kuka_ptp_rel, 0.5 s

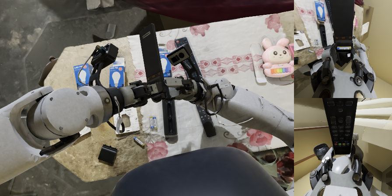R joints -40 -41 19 -99 90 -40 54, 361 -37 301, 7 75 66, 1 66 -75, 53. L joints -43 -39 17 -124 -92 33 -14, 350 -16 321, 24 -72 -65, -4 -68 74, 41. Camera 196 25 898, 23 -5 -97, -19 -98 0

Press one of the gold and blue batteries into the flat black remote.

R: GRIP(12.3)
L: PTP_REL {A1 0.81, A2 -0.80, A3 0.15, A4 -0.10, A5 0.73, A6 -0.84, A7 0.71}
L: GRIP(0.0)
